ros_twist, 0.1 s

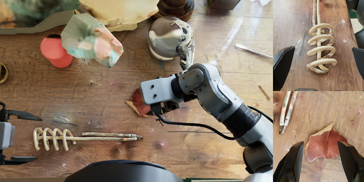R 237 -43 55, -20 57 -80, 96 26 -5, 46. L 137 216 75, -3 -81 -58, -100 2 2, 82. Camera 129 18 689, 21 -5 -98, 4 -100 6

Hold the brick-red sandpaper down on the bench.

right_twist: {linear: {x: -0.001, y: 0.006, z: -0.002}, angular: {x: 0.01, y: 0.03, z: 0.05}}
right_gripper: {position: 0.044}
left_twist: {linear: {x: -0.005, y: -0.004, z: -0.004}, angular: {x: 0.02, y: 0.00, z: -0.02}}
left_gripper: {position: 0.082}
